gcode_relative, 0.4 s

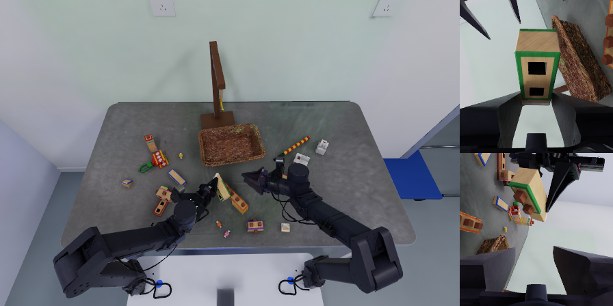R 306 -79 199, 38 91 -18, -2 20 98, 46. L 300 33 183, 87 -48 -12, 5 32 -95, 31. Camera -92 -8 955, 56 -2 -83, -3 -100 1

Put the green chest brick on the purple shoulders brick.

T1 G91 G1 X-1.0 Y0.0 Z-1.0 A-0.1 B0.7 C0.0 S45.9
T2 G91 G1 X20.6 Y-9.0 Z7.8 A-14.7 B0.7 C3.5 S0.0
